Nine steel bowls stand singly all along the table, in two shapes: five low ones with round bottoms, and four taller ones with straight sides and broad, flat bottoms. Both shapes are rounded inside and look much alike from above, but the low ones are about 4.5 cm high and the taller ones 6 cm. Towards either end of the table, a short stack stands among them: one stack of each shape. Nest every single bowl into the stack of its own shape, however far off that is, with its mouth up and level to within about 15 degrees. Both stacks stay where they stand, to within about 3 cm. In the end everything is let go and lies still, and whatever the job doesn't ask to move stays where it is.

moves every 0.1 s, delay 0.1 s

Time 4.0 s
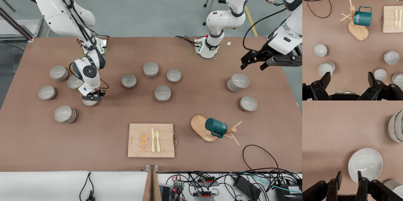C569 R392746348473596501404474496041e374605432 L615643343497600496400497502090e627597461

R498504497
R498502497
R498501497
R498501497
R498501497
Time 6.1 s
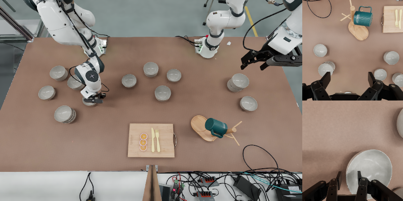C569 R388760349473596499404473497032e375610423 L615643343497600496400497502090e627597461

R501499497500500500476
R501499497500500500481
R501499497500500500481
R501499497500500500481
R501499497
R501499497
R501499497
R500499497
R500494498
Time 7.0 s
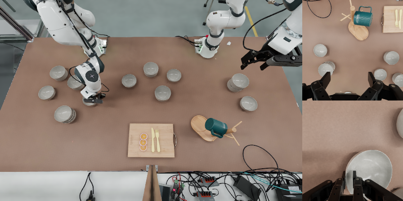C569 R388760348473596499404473497019e375610423 L615643343497600496400497502090e627597461

R500489499
R498478499
R497467500
R492456499
R489447499
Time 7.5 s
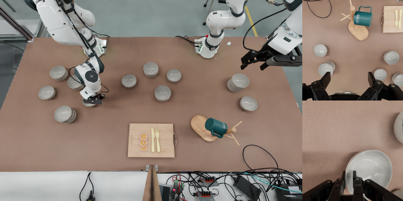C569 R388757345472596498404472498019e375609424 L615643343497600496400497502090e627597461

R486444498
R482445497
R479449495503500498490
R477454493503500498490
R475459490503500497490
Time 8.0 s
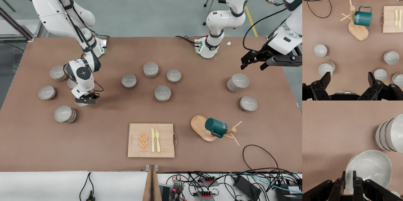C569 R383740340471596497404471498019e372605432 L615643343497600496400497502090e627597461

R474462488503500497490
R472466486503500497490
R471468485503500497490
R471472483503500497490
R471475482503500497490
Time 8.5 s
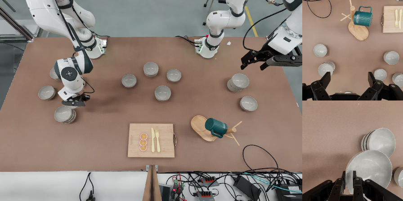C569 R372729331470595496405470498019e370604433 L615643343497600496400497502090e627597461

R471480480504500497490
R471486478504500497490
R471494475504500496490
R471502473504500496490
R473511474504500496490
